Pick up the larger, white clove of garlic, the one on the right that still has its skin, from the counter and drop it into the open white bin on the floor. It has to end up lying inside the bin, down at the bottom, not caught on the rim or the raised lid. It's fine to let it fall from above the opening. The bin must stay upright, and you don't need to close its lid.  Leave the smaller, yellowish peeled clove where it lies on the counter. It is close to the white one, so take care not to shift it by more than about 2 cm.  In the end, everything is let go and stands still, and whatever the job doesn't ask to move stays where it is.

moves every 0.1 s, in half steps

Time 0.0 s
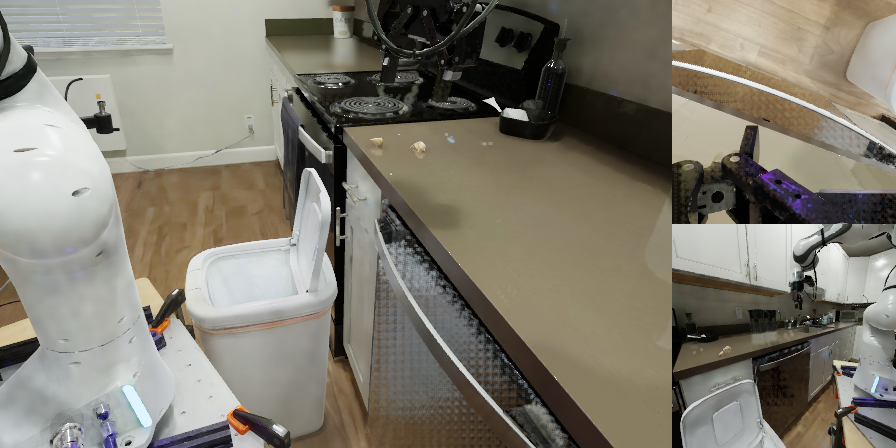C530 R521538386487599498443494582087e419464340

R508508530502490499474
R515516558502480499474
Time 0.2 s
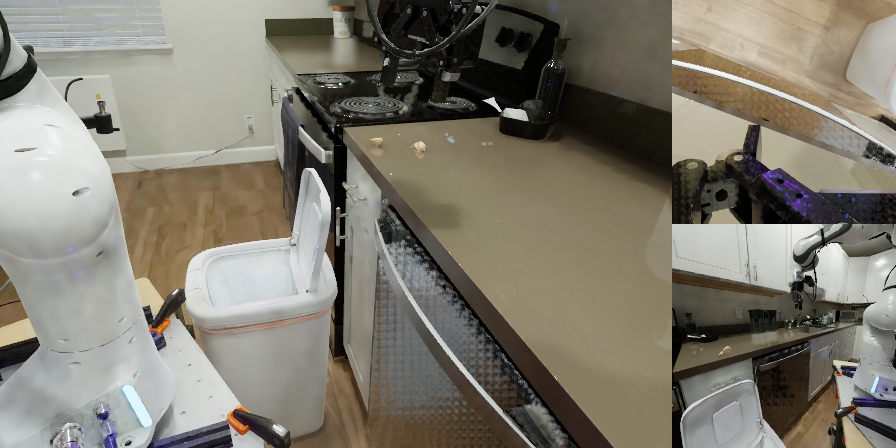C530 R521538387487599498442494581080e420464340

R528530606503464496477
R538538641504452495486
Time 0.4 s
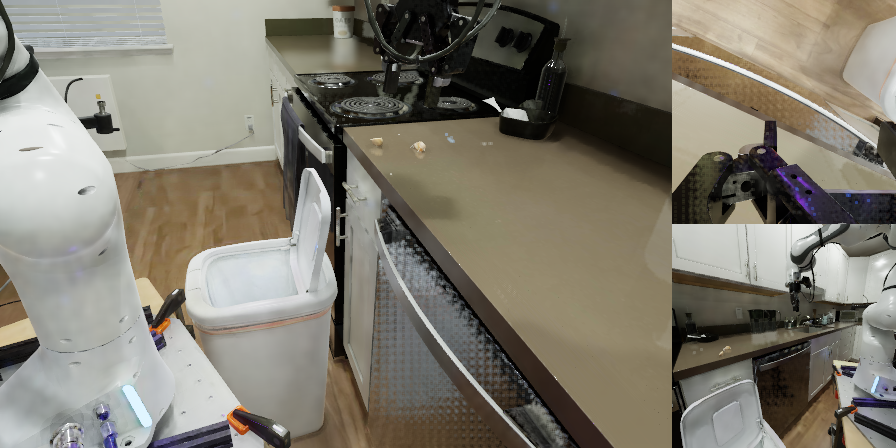C530 R522541394489599498435494575063e423463342

R549544665505444497495
R555546675505440497500
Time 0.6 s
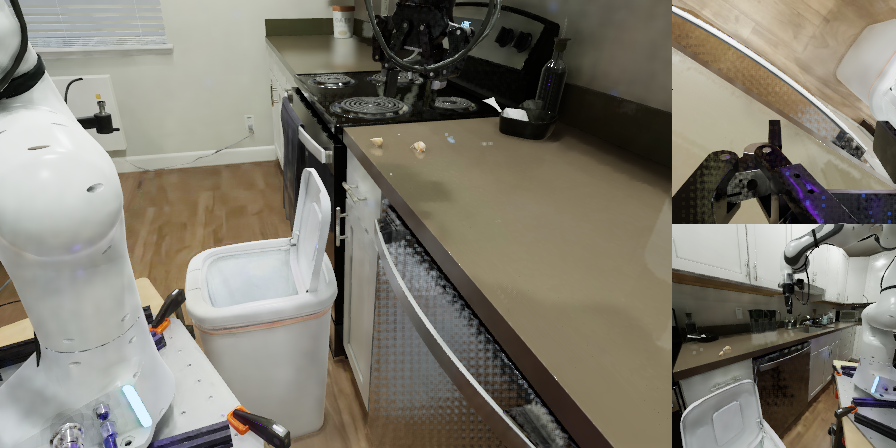C530 R524544406491600497424495565061e428463346

R562546679503440498500
R564544679503438498500
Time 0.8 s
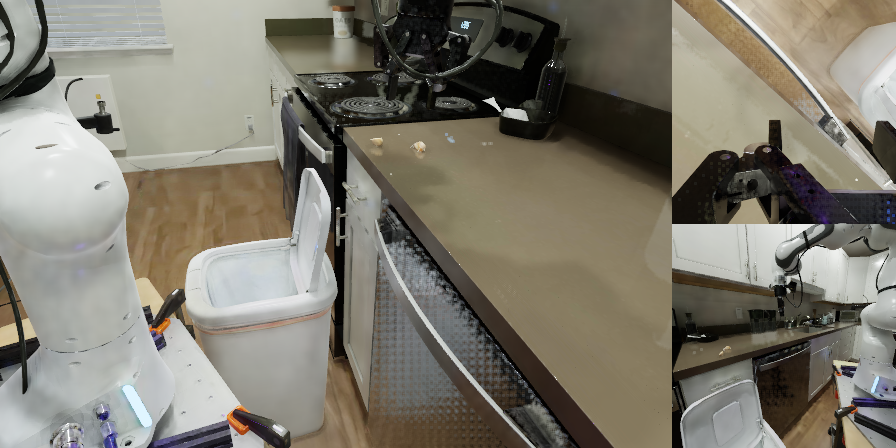C530 R527548419492600496415495553061e434463353

R564544682505438497500
R564544682505438497500
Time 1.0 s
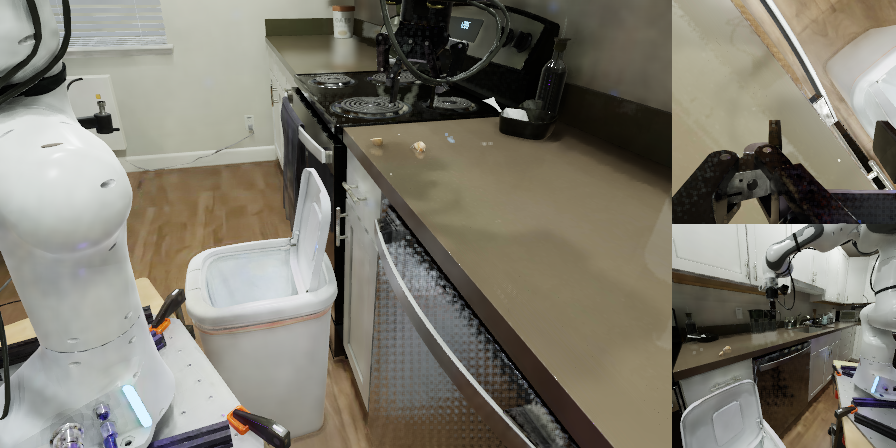C530 R531552431494600496408496539061e441465360

R564544682505438497500
R565546684506438499500
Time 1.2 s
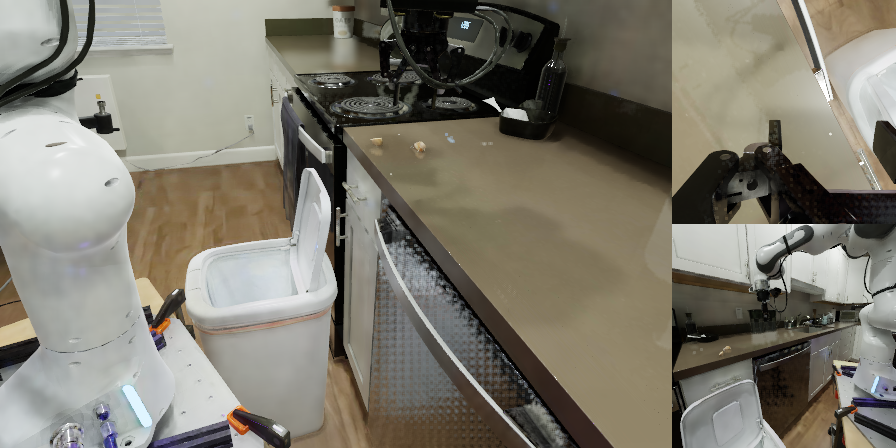C530 R534556444496600496403497524061e447468368

R565550684508438498500
R566554686508438498500
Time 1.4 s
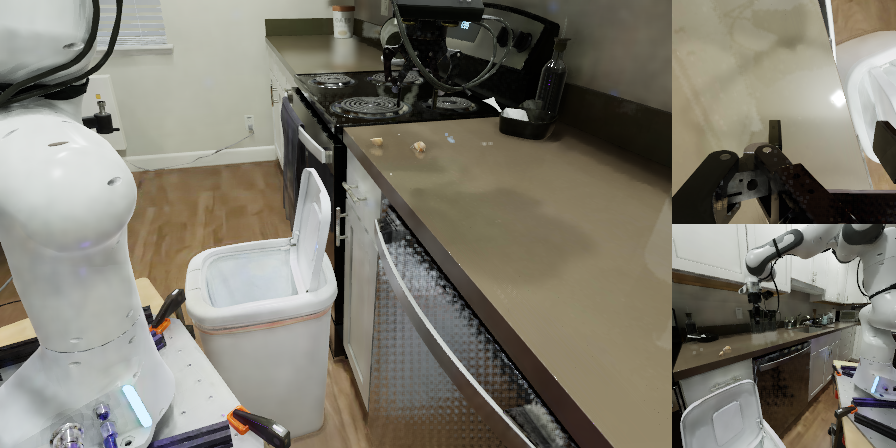C530 R537560457497600497400497508061e453473376

R565562684507438496500
R565570681507438496500
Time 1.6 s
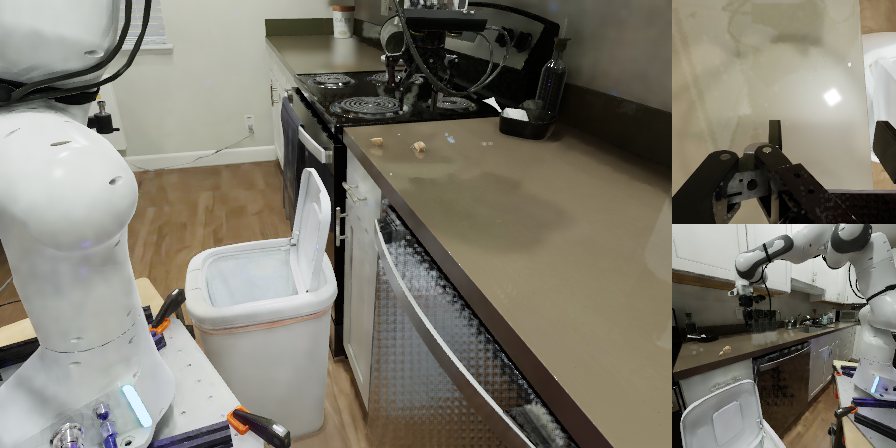C530 R540564469498600498400498492061e459479384

R563582664505448497500
R560592647504460495500
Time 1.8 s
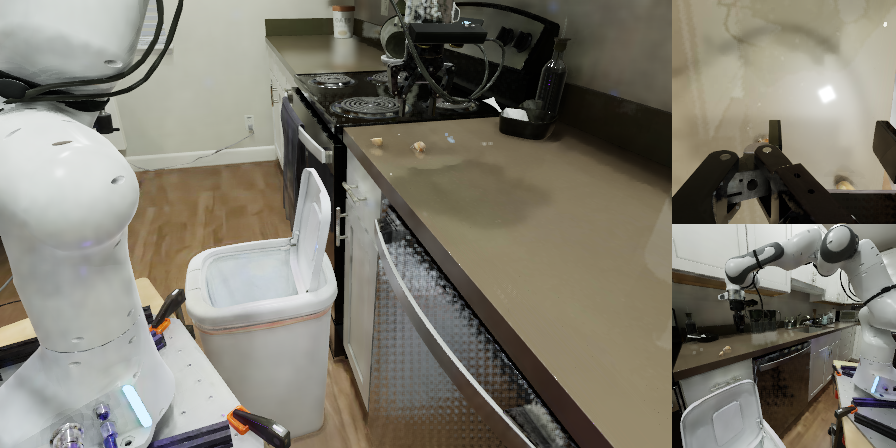C530 R542571481498600499402498480061e465487391

R551588607503474496500
R543580577501486497500
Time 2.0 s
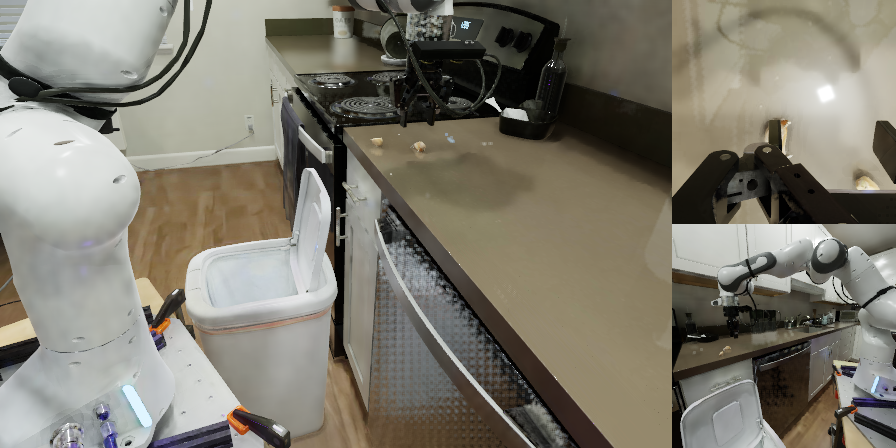C530 R545579488498600499403498474061e469494397

R534558548501492497500
R527538531503494496500
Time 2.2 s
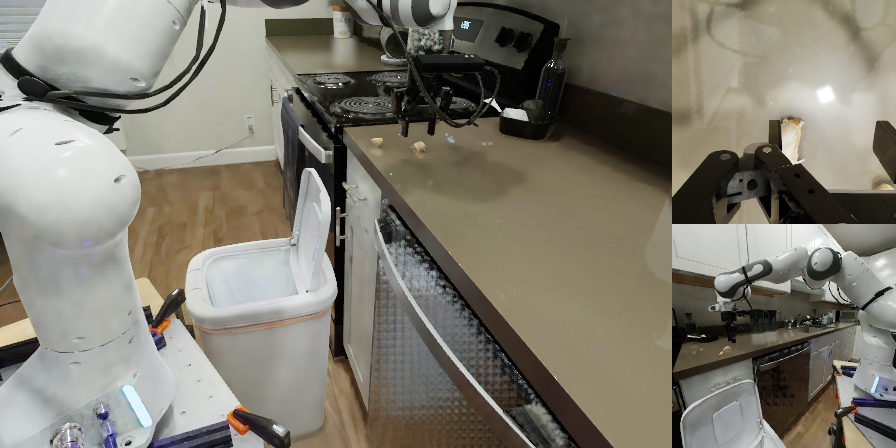C530 R546585491498600499404498473061e471499400

R521516520503496496500
R518500515503496496500
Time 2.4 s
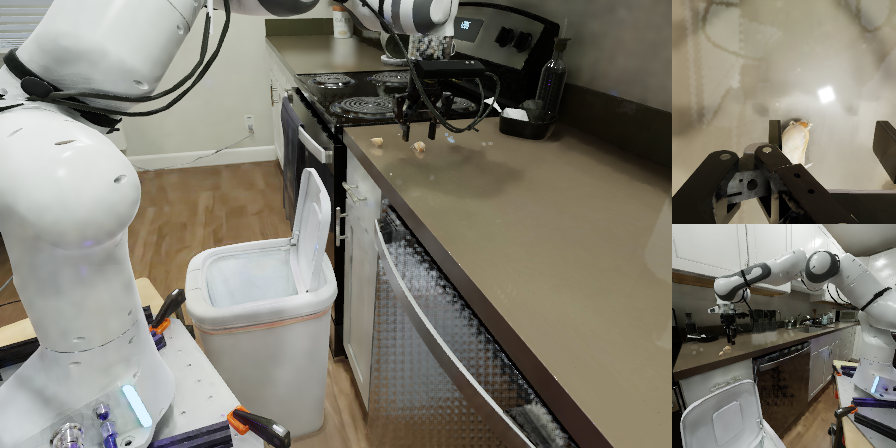C530 R547587491498600499404498473061e472501401

R514492513503496496500
R513492511503496496500
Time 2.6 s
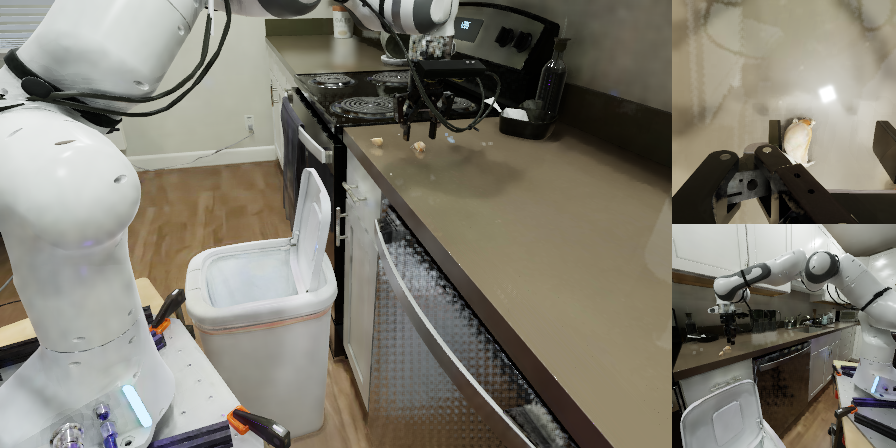C530 R547586492498600499404498472061e472501401

R512494509
R509496508
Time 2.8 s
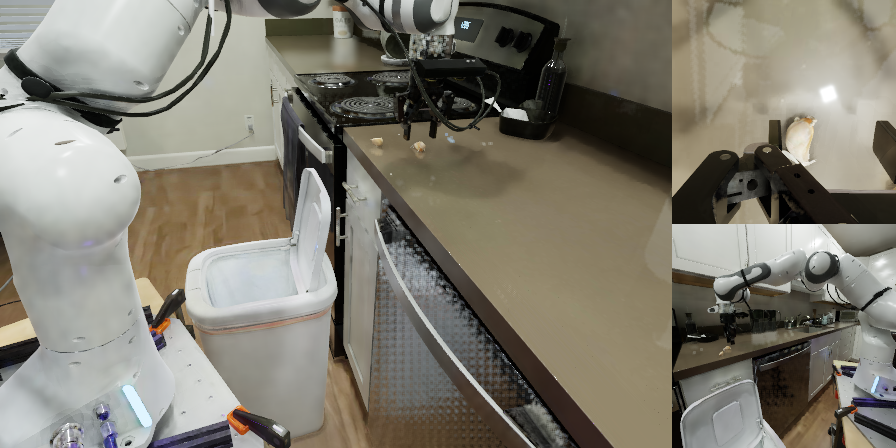C530 R547586492498600499404498472061e472501401

R508496507
R507498505
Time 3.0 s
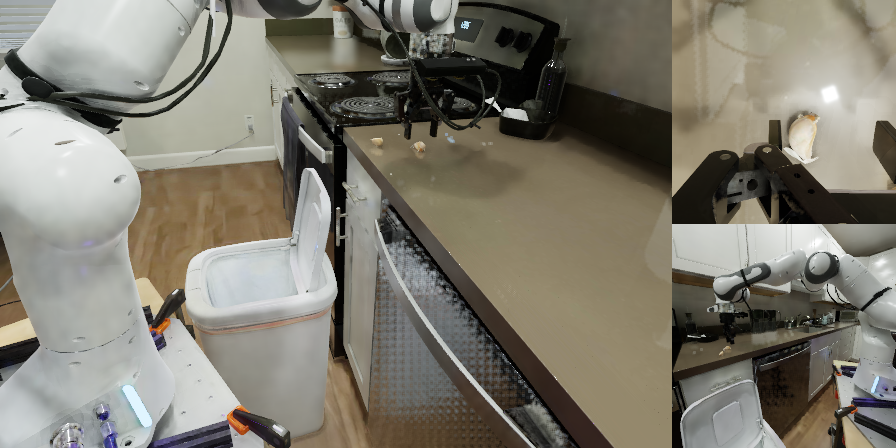C530 R548586493499600500404499471061e472502401

R504500503
hold
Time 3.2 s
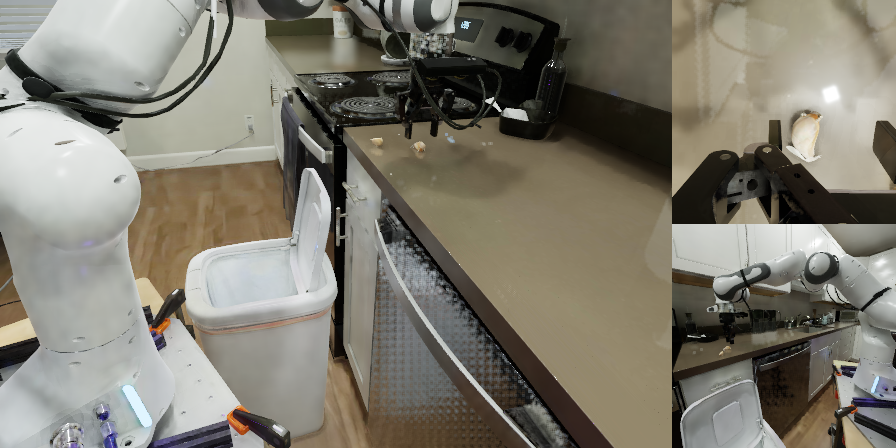C530 R548586493500600500404500471061e472502401

hold
hold
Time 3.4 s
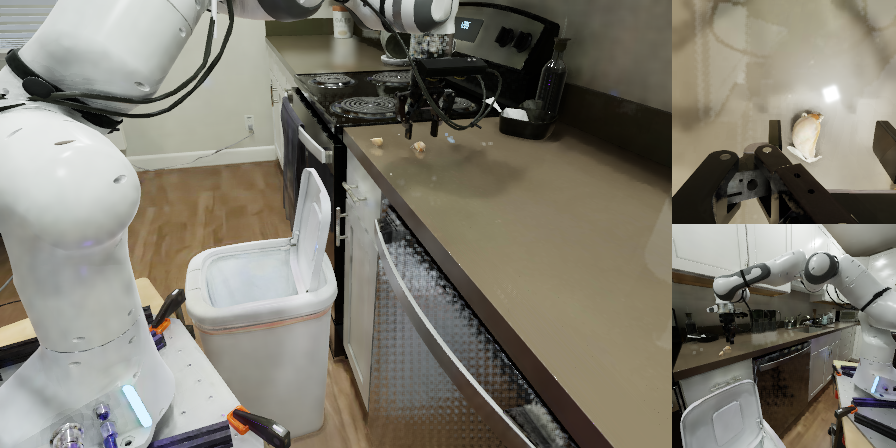C530 R548586493500600500404500471061e472502401

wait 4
R505508513500506500500
R509516525500512500500
R509528529500516500500
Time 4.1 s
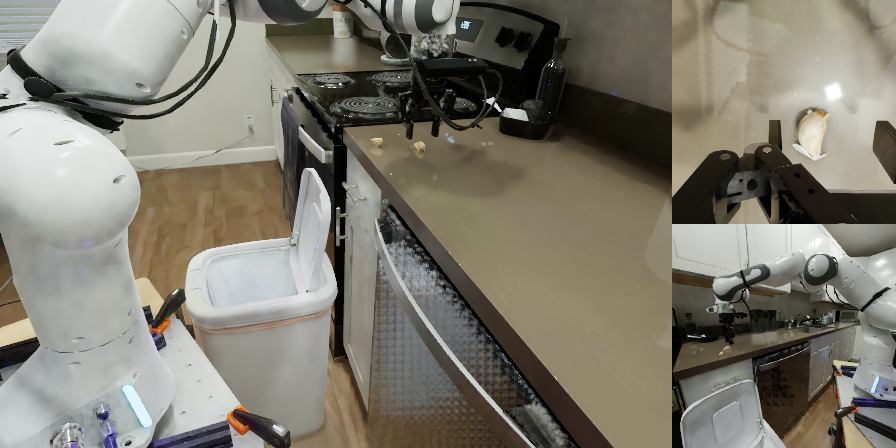C530 R549586494500600501404500472061e473504402

R506538527498518501500
R502538520498516501500
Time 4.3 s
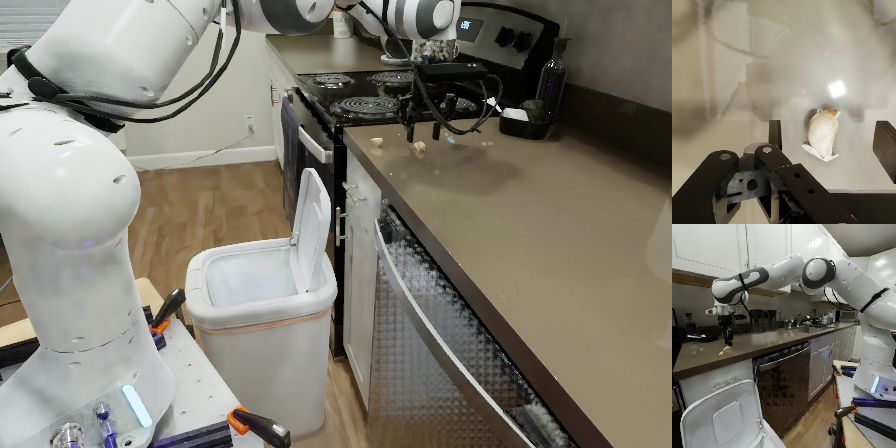C530 R550589496500600501403500475061e474507403

R499532514497512499500
R497518511497508499460
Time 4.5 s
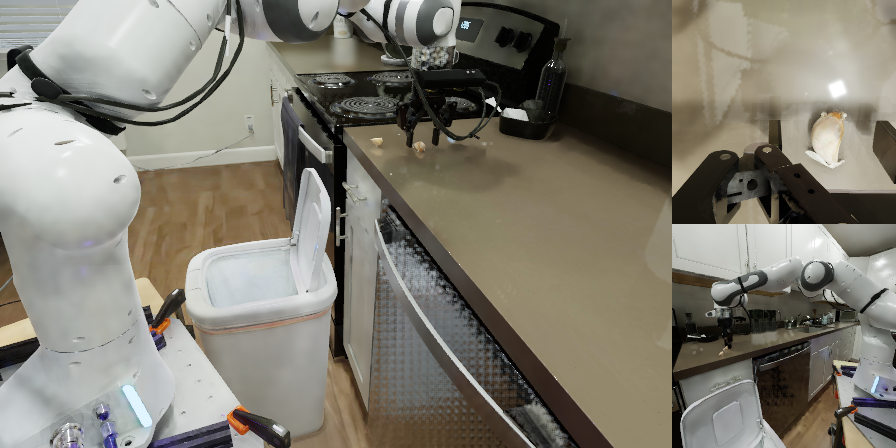C530 R550592496499600500403499477059e474509404

R498504508499506498460
R498498505499506498460
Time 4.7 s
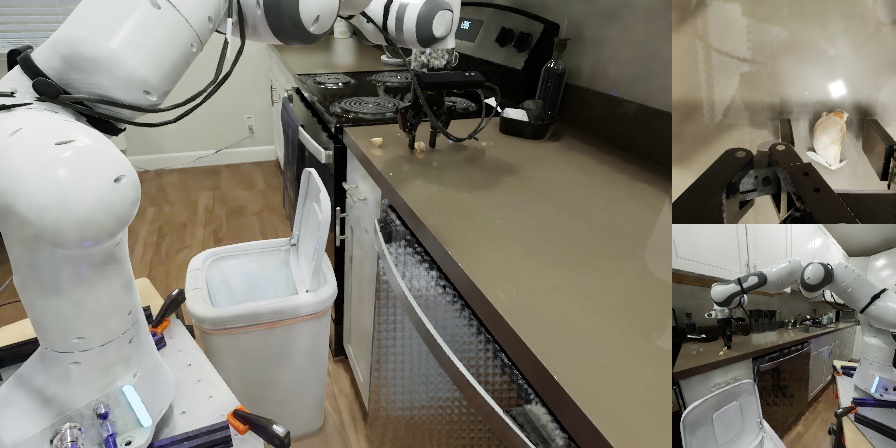C530 R550593497499600500403499477044e474509404

R498496505499506498460
R497498504499506498460
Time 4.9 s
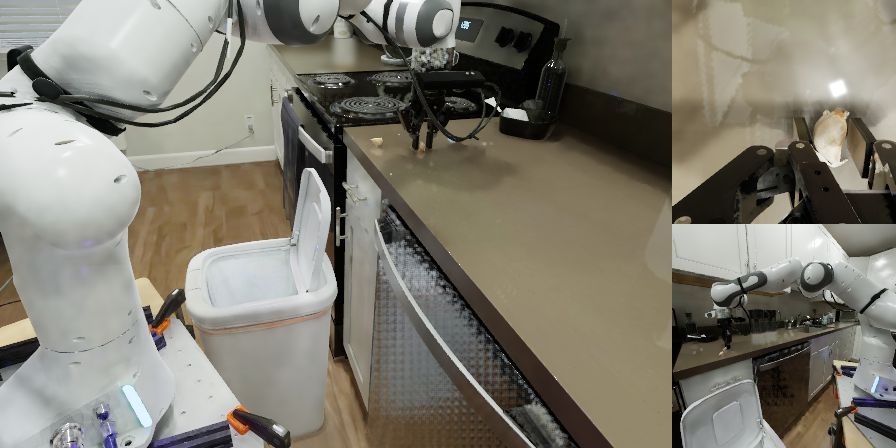C530 R550592497499600501403500477026e474509404

R497498504499506498469
R497500502497504499479
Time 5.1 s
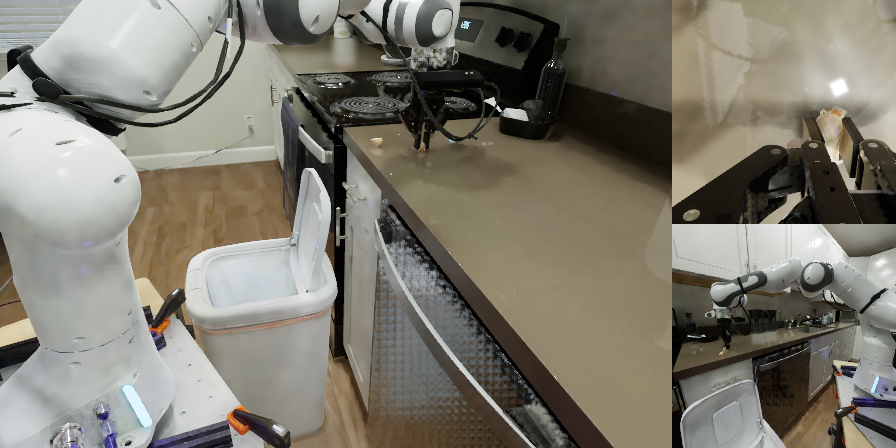C530 R550592497500600501402500478018e474509404

R498500501497504499482
R500482500497502499482
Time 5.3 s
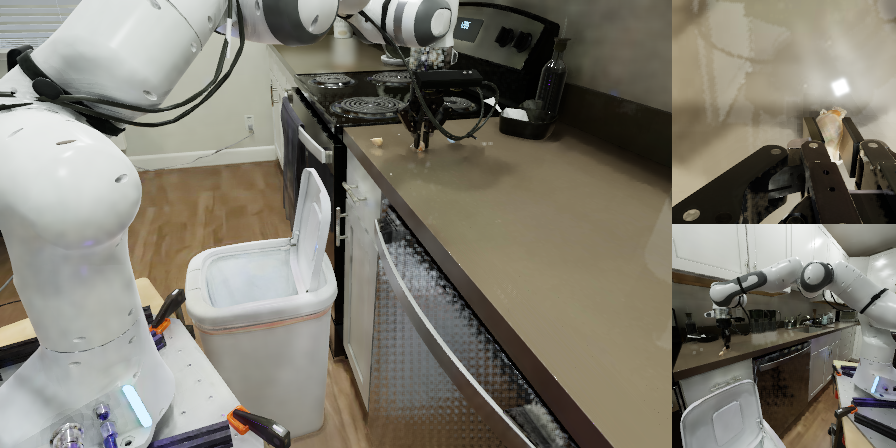C530 R550592498500600500402500479018e474509405

R501466497498500501482
R494442494
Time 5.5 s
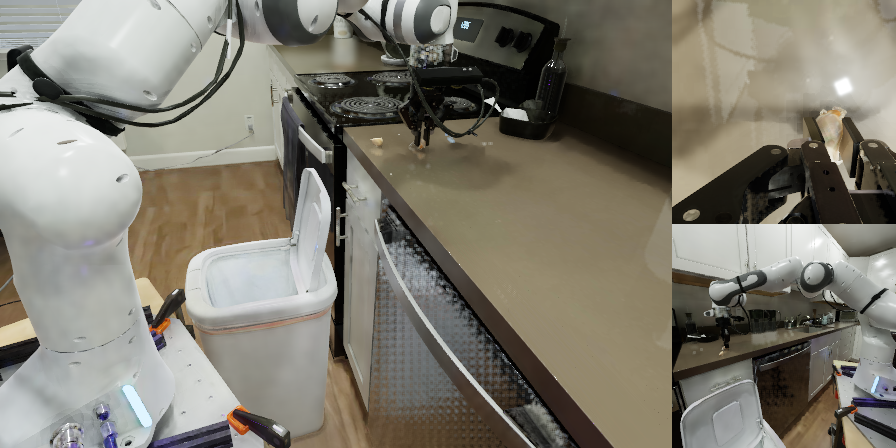C530 R550590498501600501402501479018e474510405

R490424490
R481420487
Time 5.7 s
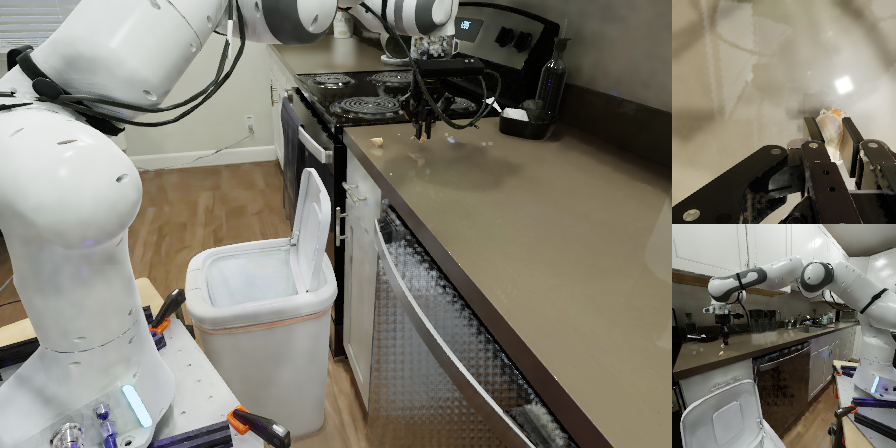C530 R551585499501600501402501479018e474509405

R474422487
R476444486
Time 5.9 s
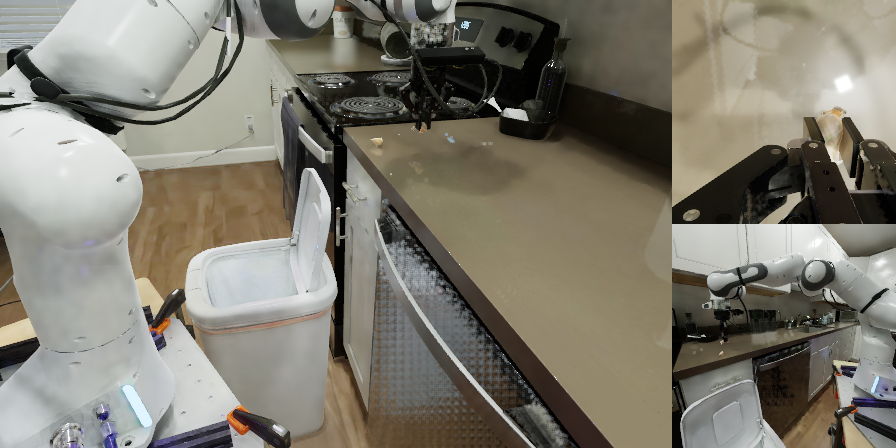C530 R550580499501600501402502479018e473508404

R480468484
R484486484
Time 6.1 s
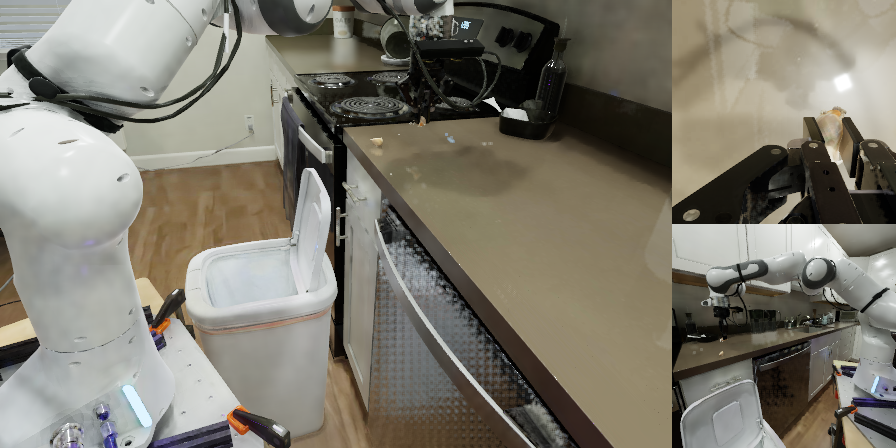C530 R549578499502600501402502479018e472507404

R487494485
R488496484
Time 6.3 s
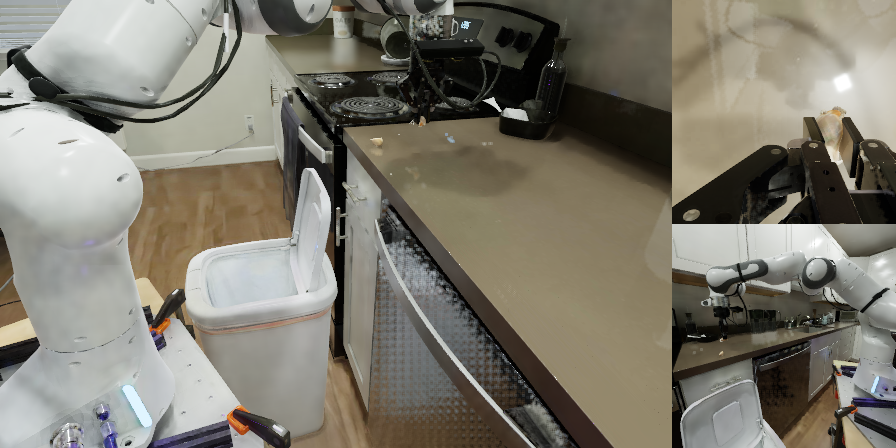C530 R549578499501600501402501479018e472507404

R488496484
R490494487
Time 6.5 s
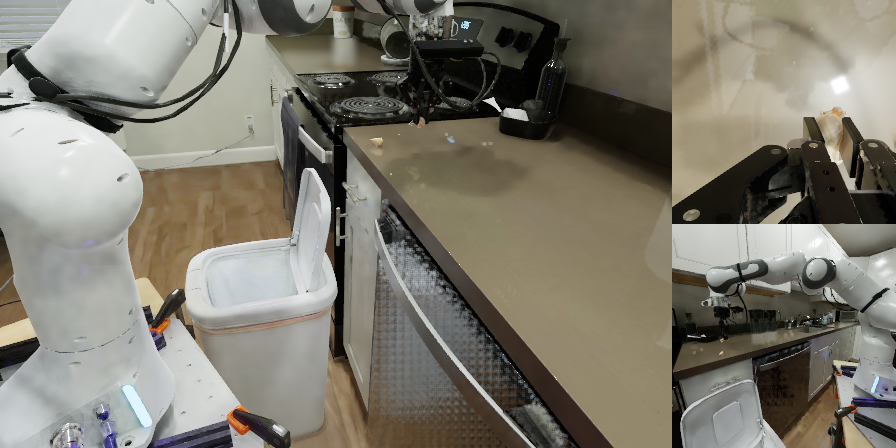C530 R548578498501600500402501479018e472507404

R491494489
R493494492
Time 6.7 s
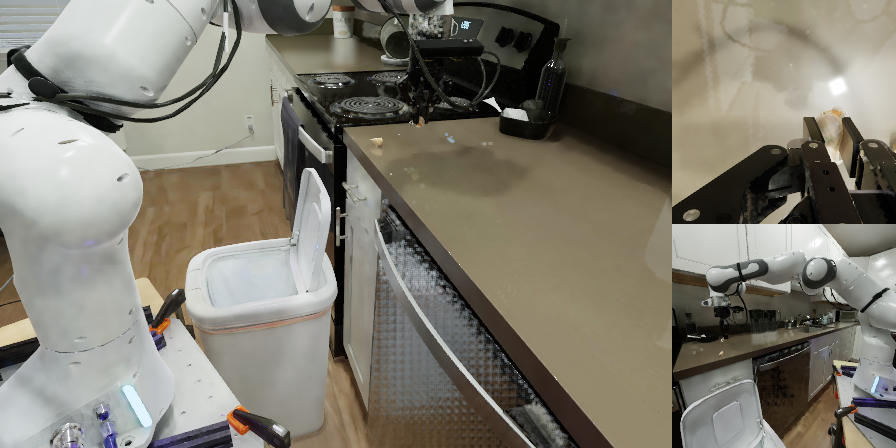C530 R548577498500600500402500479018e472506404

R496496493
R497500495
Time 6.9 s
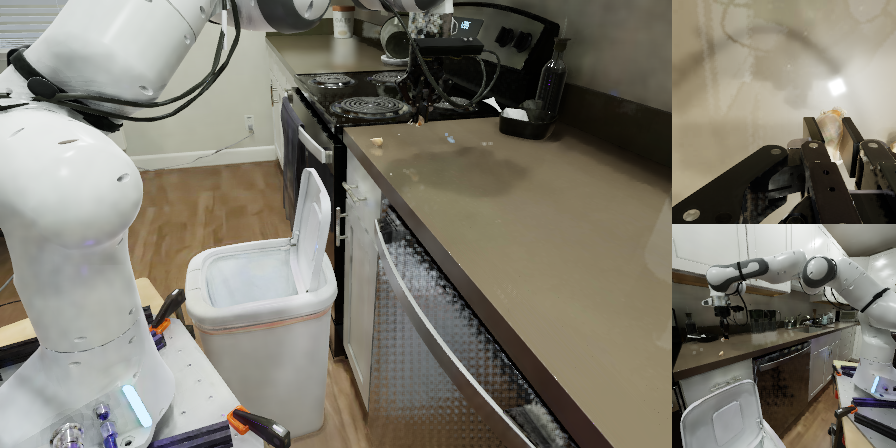C530 R548577497500600499402500479018e472506404

hold
hold
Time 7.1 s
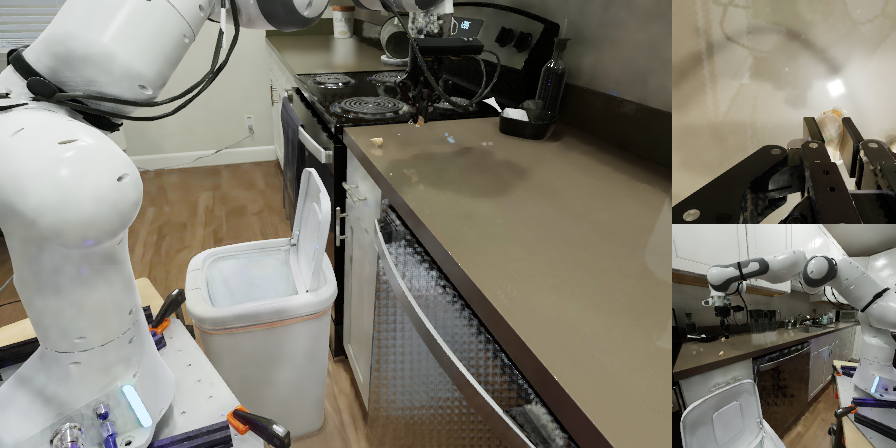C530 R547577497500600499402500479018e472505404

hold
R500500504
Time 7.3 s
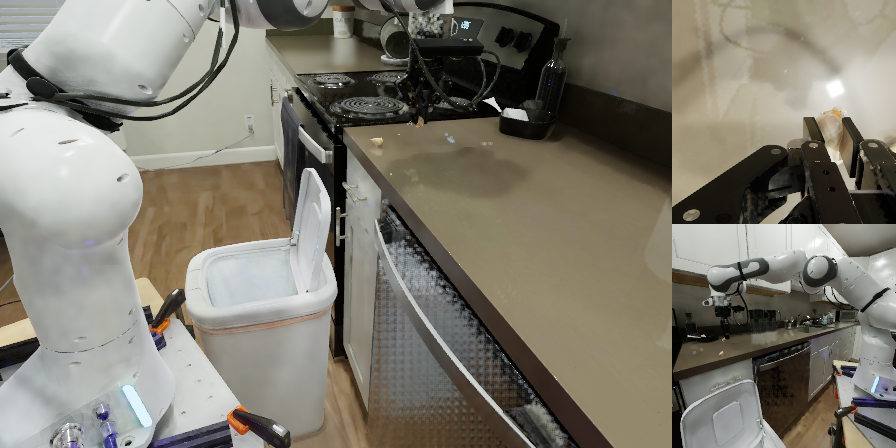C530 R547577496499600499402499480018e472505403

R501500506
R501500506
R503500505
R503500505
R503500505
R480498502
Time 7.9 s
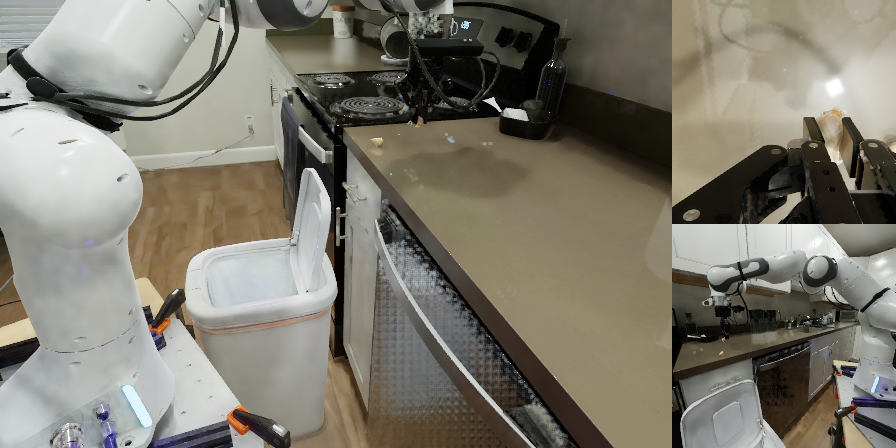C530 R547577497499600499402499480018e472505403

R456496499499500498490
R416494494
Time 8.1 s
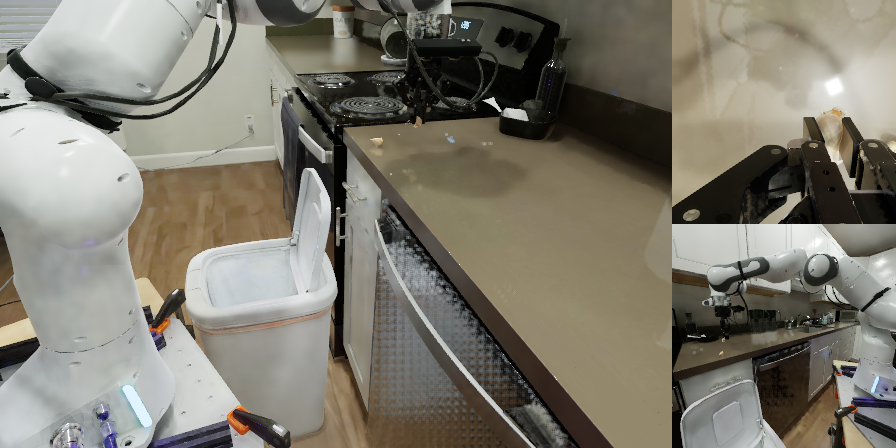C530 R545577497499600499402499479018e471503403

R381490489496500497490
R344490480494502497490
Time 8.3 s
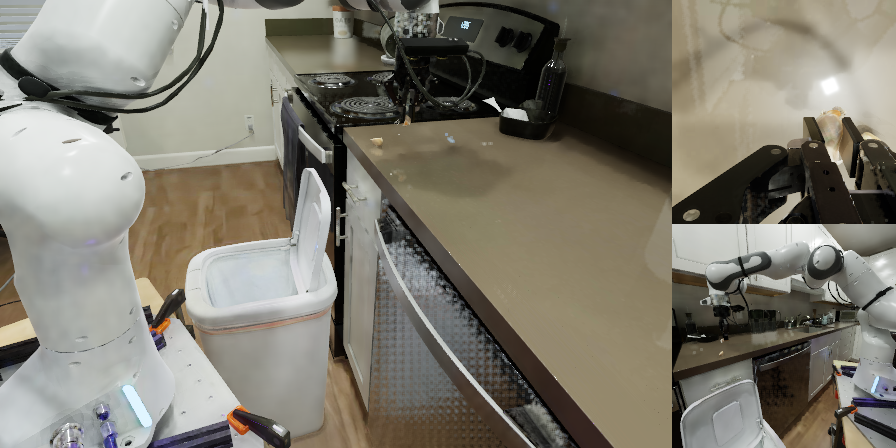C530 R537577498499600499402499478018e467497402

R320490470494502497490
R309496463493502495490
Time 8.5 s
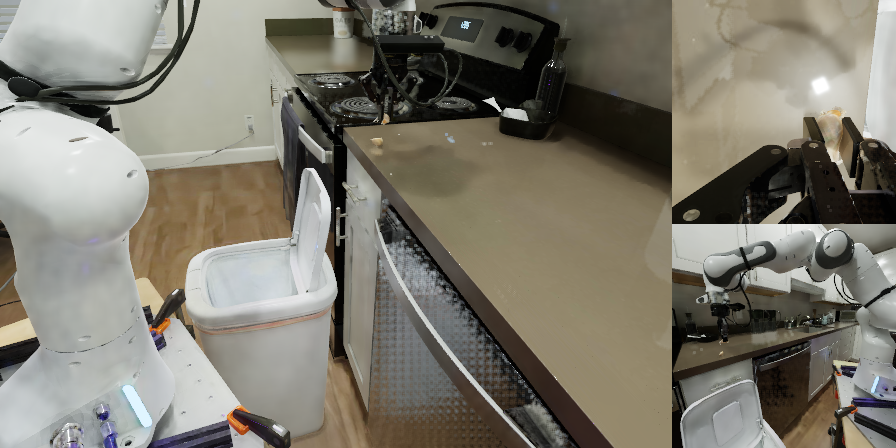C530 R524576498498600498402498478018e461490399

R307500455492502493490
R312504452491504492490
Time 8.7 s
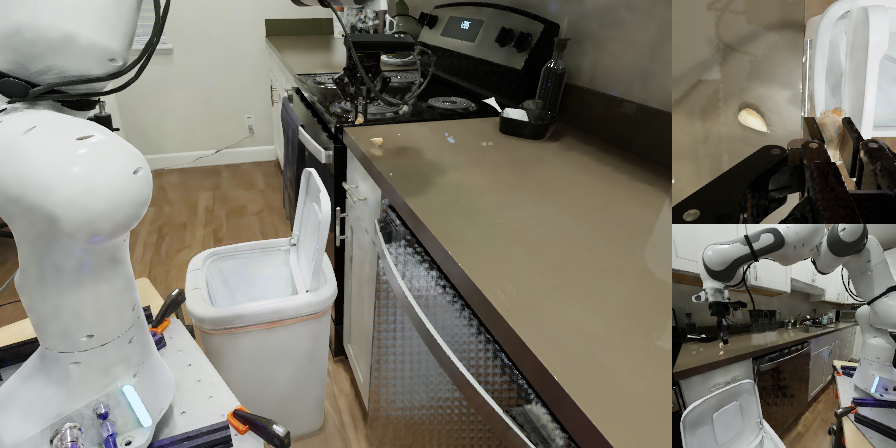C530 R509576497498600496402497478018e454484395

R317508452491504492490
R320510454492502491490
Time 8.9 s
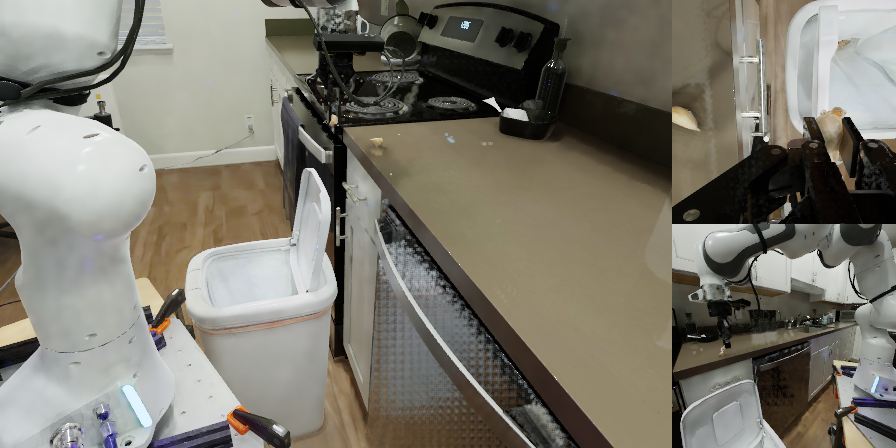C530 R494576494498600494402497478018e448479392

R325512459492502491490
R327514462494502490490
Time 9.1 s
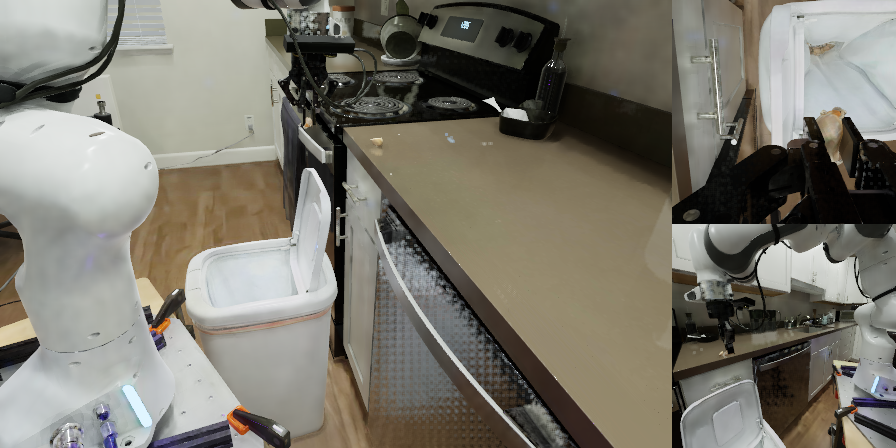C530 R480577492498600492402496478018e443476389

R331514464494502490490
R349514468497502490490
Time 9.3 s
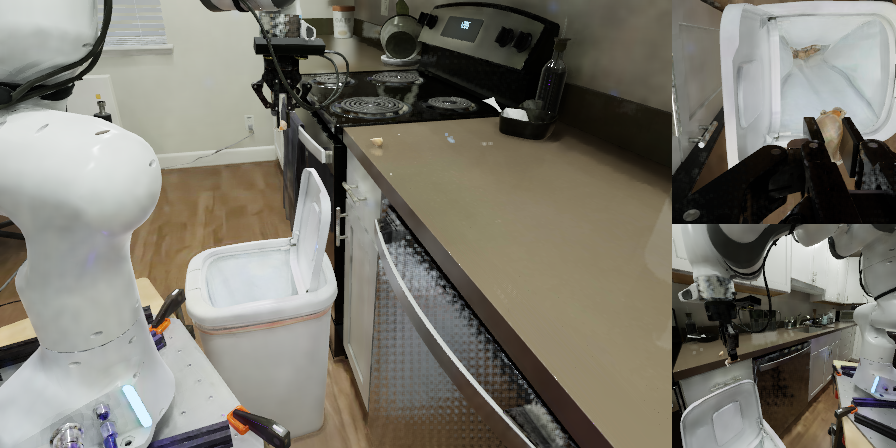C530 R466579490499599490402496478018e439473386

R365512473497502490490
R401510480498502492490
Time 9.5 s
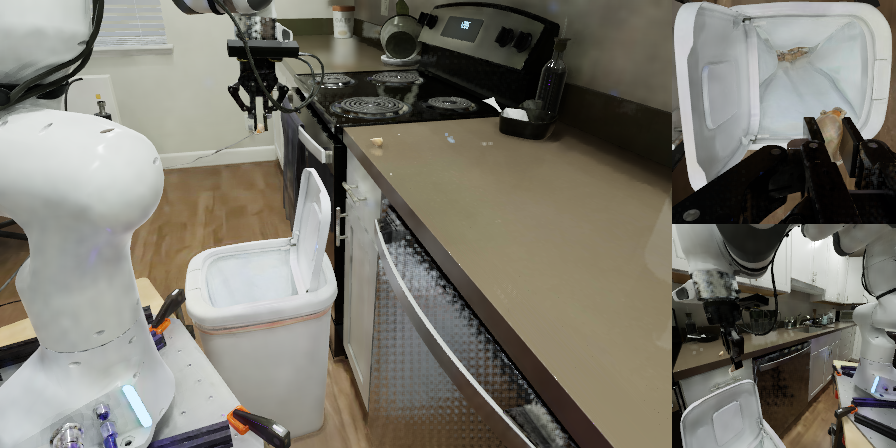C530 R455580488499599488402496478018e436472385

R428508486500502491490
R464504493500502491490
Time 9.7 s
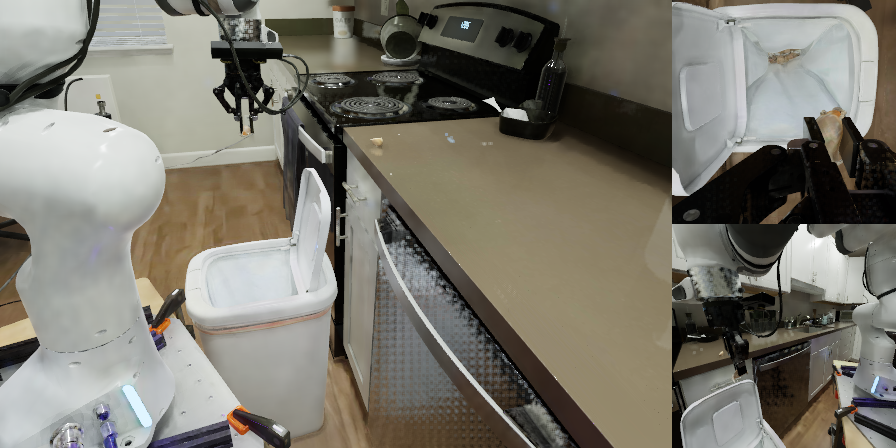C530 R449580487499599488402496478018e434471384

R489502497502502492490
R503498501502502492490
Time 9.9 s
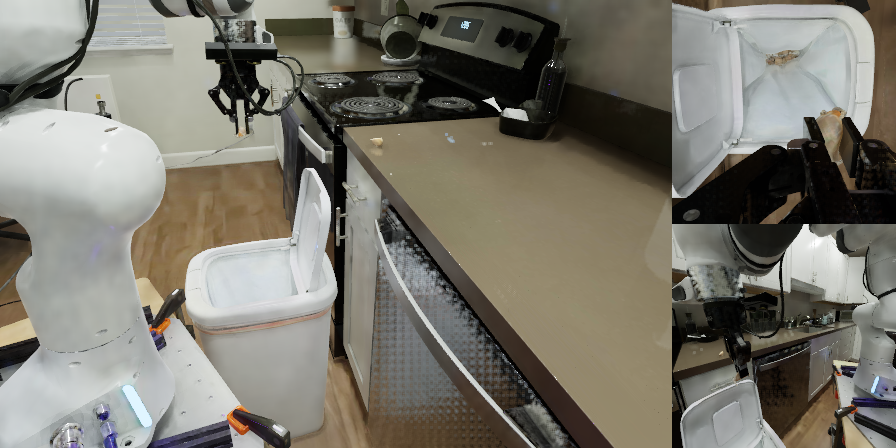C530 R447581487500599487402497478018e434471383

R508498502502502492490
R506496503502502492490
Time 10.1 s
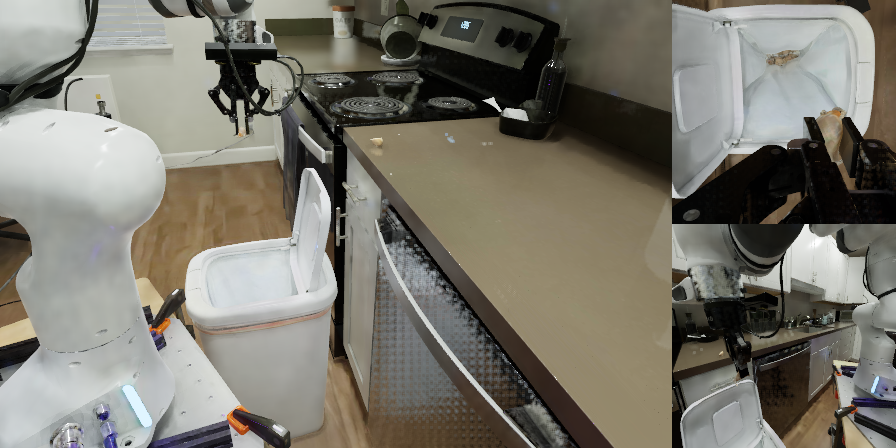C530 R447581486500599487402497479018e434471383

R506496503503502494490
R504498503
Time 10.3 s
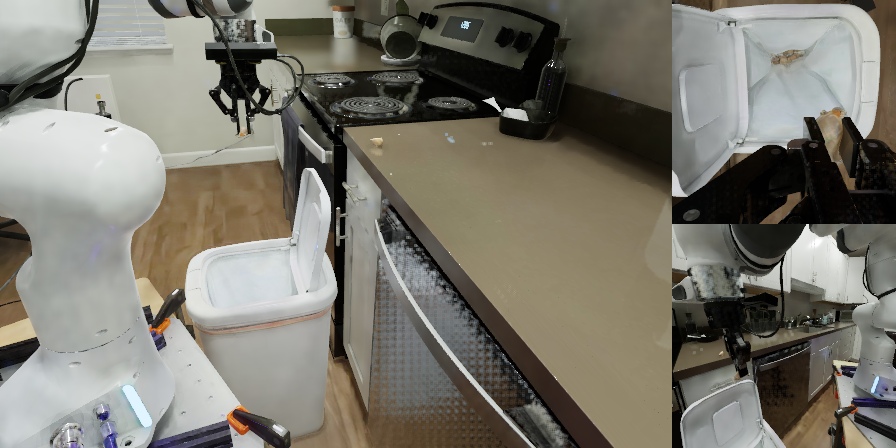C530 R448581487501599488402499479018e434471383

hold
hold
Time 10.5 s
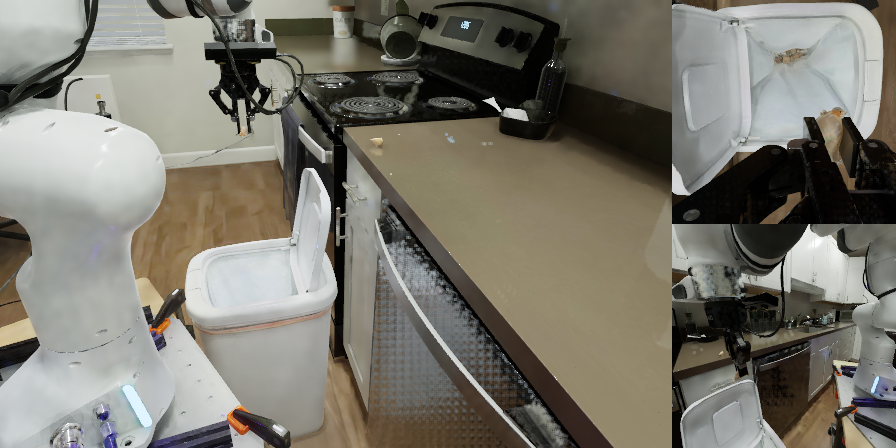C530 R448581487502599489402500479018e434471383

hold
hold
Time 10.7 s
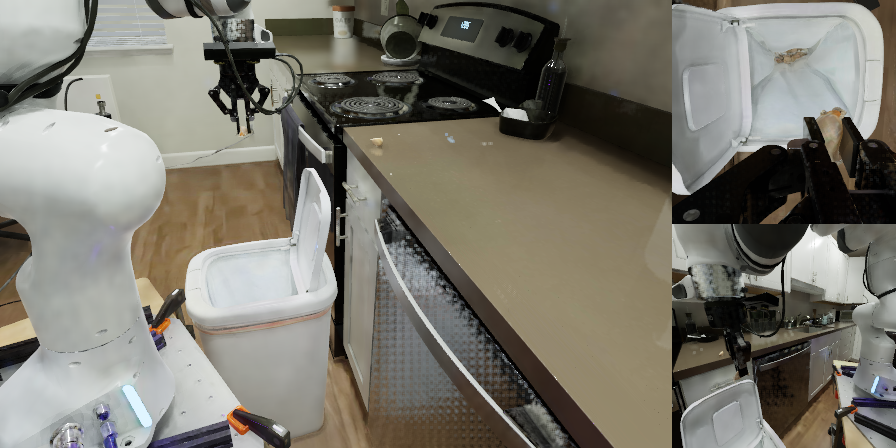C530 R448581487503599489402500479018e433471382

hold
hold
R501500502498500501540
